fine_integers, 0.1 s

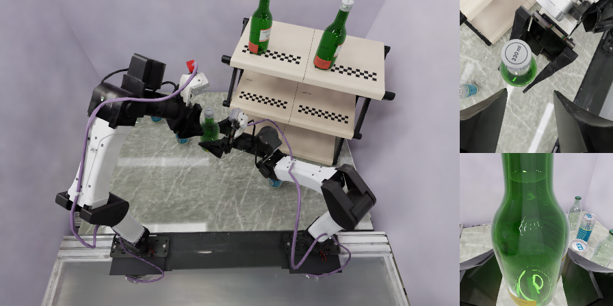R 287 67 290, 26 94 20, 96 -27 3, 60. L 250 83 400, 30 -74 -60, -91 -41 5, 56. Camera -173 13 949, 51 -3 -86, -2 -100 2
28684,6693,29030,-12244,-9580,-15333,6014,24998,8328,39990,20477,-12877,9824,5620

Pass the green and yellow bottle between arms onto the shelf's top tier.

30100,2587,36343,-11740,-8570,-17645,1987,26938,12568,37040,21384,-12141,9932,8580
